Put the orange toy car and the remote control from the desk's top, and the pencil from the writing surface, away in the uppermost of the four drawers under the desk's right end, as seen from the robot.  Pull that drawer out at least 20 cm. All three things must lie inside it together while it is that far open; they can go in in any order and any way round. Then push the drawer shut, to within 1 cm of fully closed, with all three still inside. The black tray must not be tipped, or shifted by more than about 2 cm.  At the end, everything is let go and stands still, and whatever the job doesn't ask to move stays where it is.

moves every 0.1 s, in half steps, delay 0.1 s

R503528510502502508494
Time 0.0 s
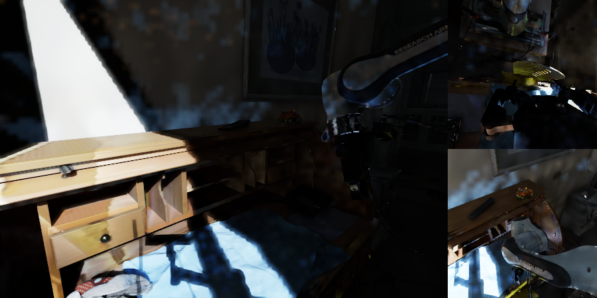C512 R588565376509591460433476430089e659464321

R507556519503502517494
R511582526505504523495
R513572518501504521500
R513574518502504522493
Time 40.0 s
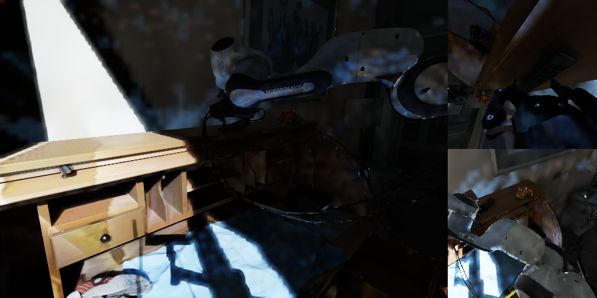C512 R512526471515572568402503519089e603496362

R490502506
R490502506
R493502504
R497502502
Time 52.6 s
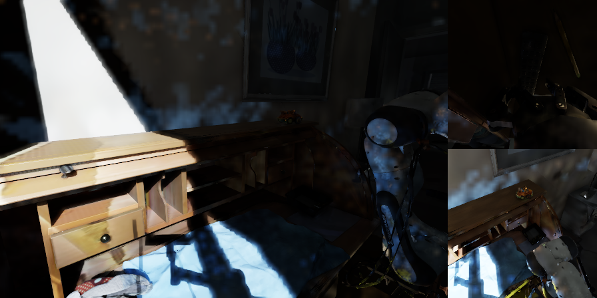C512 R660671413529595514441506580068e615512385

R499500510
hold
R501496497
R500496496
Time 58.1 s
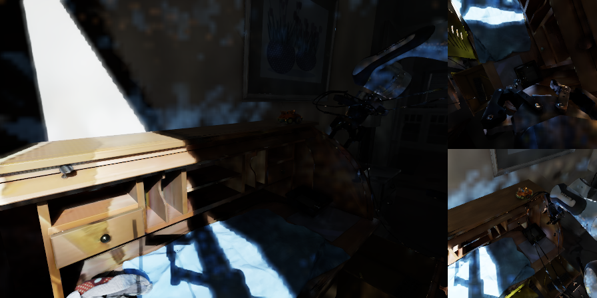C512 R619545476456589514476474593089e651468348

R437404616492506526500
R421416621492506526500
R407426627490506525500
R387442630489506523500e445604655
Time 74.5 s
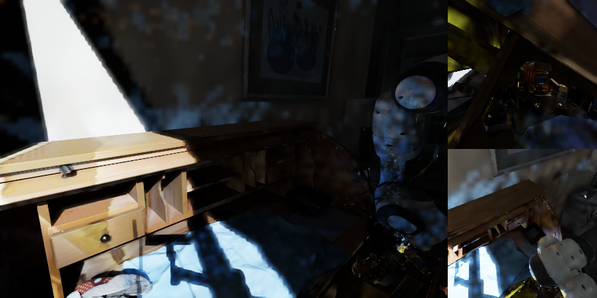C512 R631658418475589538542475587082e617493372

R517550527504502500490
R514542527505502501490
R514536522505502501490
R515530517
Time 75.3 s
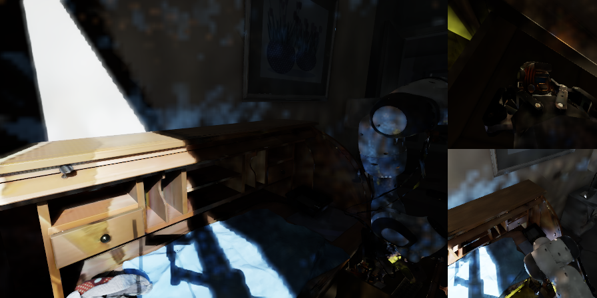C512 R629668425471587541544474586082e613504380

R518510506502502499490
R518510506502502499490
R519508505e498512508
R522506501e498508504
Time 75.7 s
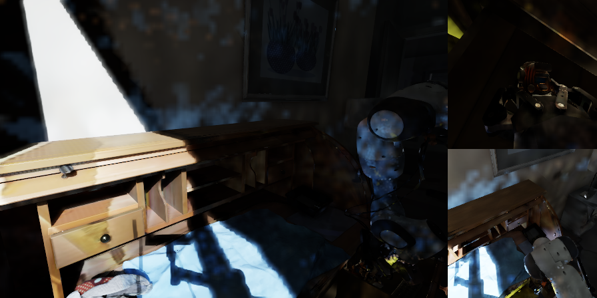C512 R628670427470586542545474586082e613507381

R521502496
R523498495500502496514
R523496495500502496507
R523496495500502496507
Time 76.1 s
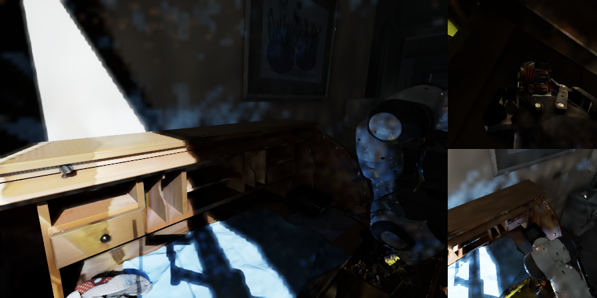C512 R628671427469585542545474586084e612508381

R525496494
R523496495
R520496495
R512496493
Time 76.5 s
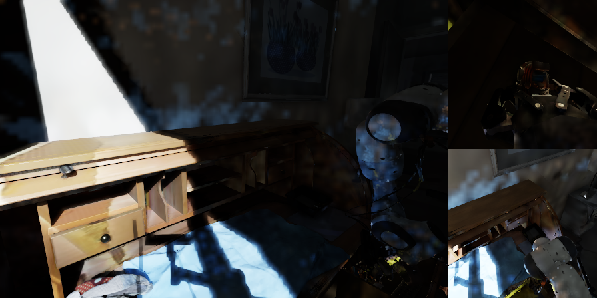C512 R630671427470585542545474585088e612508382

R507496493
R501496495
R501496497
R497494499
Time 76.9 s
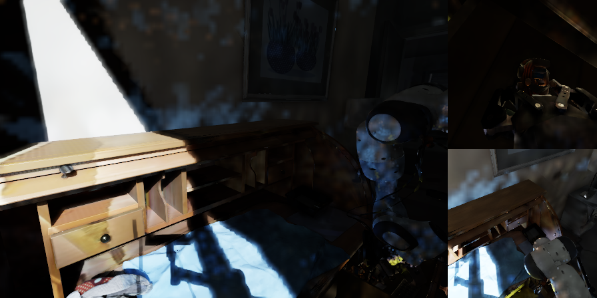C512 R631671426471586542545474585088e612508382

R497494499
R497494499
R496494500
R497494502
R497494502
R498494501
R500496500
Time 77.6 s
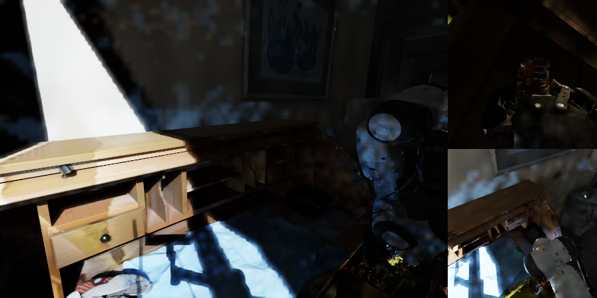C512 R631671426471586542545473585088e612508381

hold
hold
hold
hold
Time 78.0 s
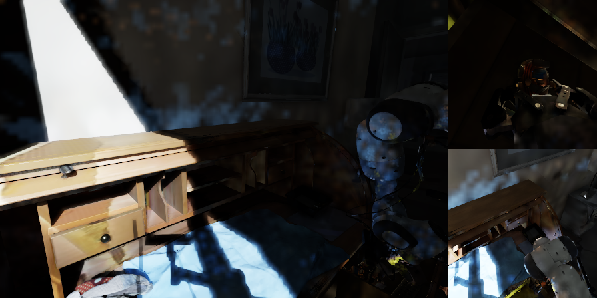C512 R631671426471586542545473585088e612507381

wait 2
R513482478495494491500
R524466455488488484500
R529458436481478476500
R524454427477472474500
R517454429475464475500
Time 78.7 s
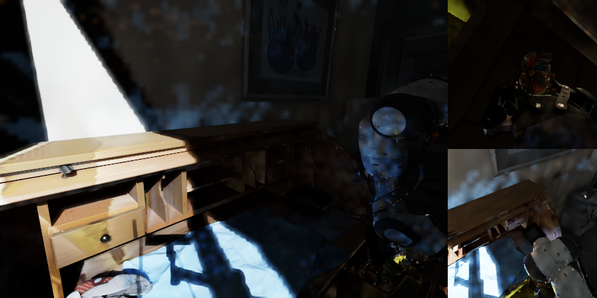C512 R636668420478591535538475589088e613503379

R513456433475460475500
R507454439476458480500
R502452445478458483500
R493448450481454488500
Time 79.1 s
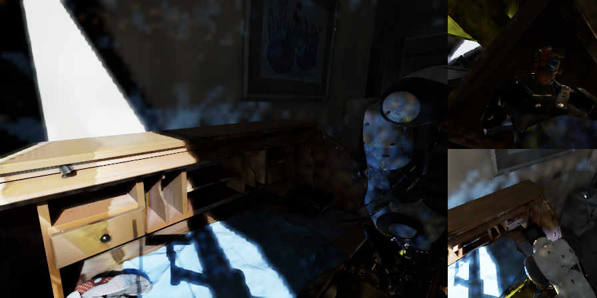C512 R639662410485597520515482597088e614496373

R486442454483452492500
R481438460486452497500
R476434465488450500500
R474430469490450503500
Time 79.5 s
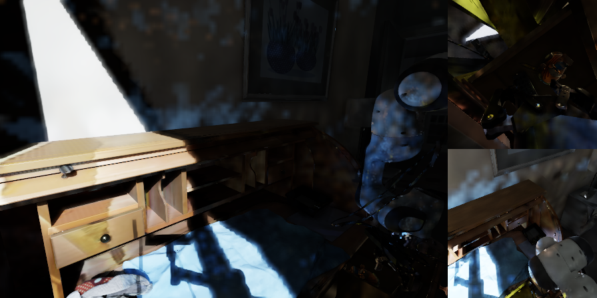C512 R639655404487599508488490599088e618489368

R472430470494450506500
R472432473495450508500
R474432473498450508500
R478436476498450508500
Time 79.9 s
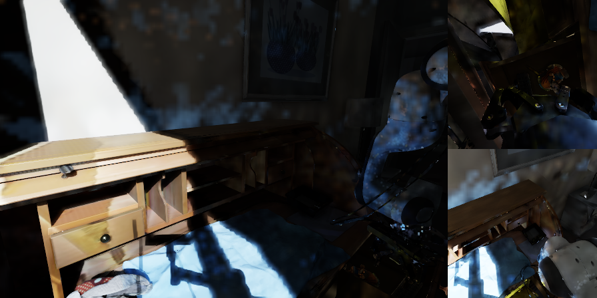C512 R636645400484599500458493591088e626479360

R483440475500450507500
R484446474500450507500
R486452473500450507500
R491458473499450505488
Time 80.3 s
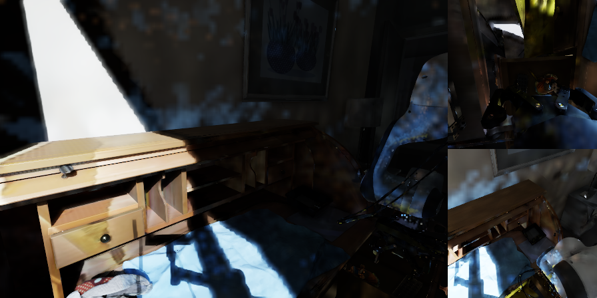C512 R635639397483598496437492578088e634473354

R492464472499450505488
R495470473498450504481
R498476471498450504491
R500482469497450502483
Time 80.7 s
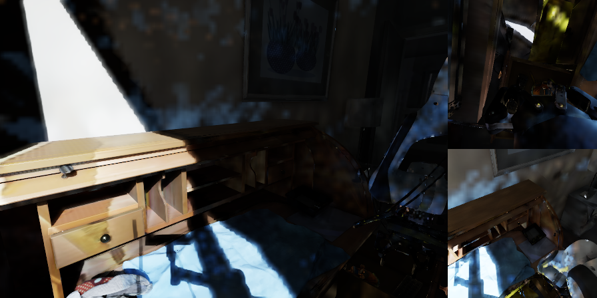C512 R635634393484598491418492557071e641469348

R505486469496450500492
R507490470493450500485
R511494472492450498492
R515498475490450495485
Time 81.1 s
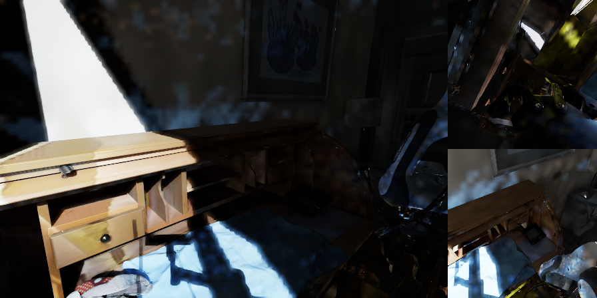C512 R637633388489598485405494530050e647467345

R519502474489450493492
R523506477488452491485
R527508479487452489492
R532510480484452489484
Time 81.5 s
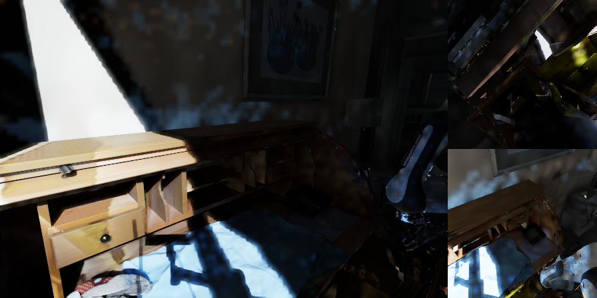C512 R638633384496598480400497507037e648467345

R539512483483450487491
R546516486482450485477
R549518489480450482484
R552520494477450481486
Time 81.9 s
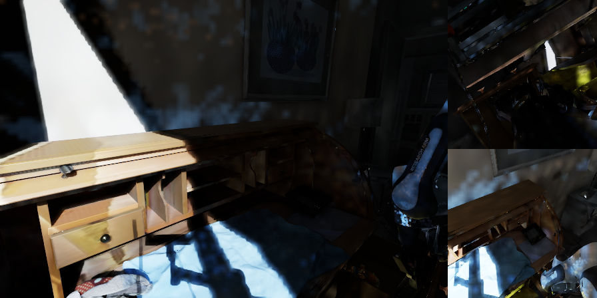C512 R641634379504596474402499481016e647468346

R555520497476450480500
R560520499476450480500
R563520499476450480500
R568520496474450481500
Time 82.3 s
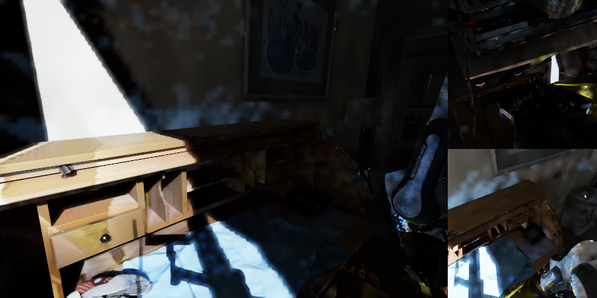C512 R646636376516593468410500457008e642469349

R571520494472450482500
R562530498484464489500
R549538503493478493500
R537542508502488496500
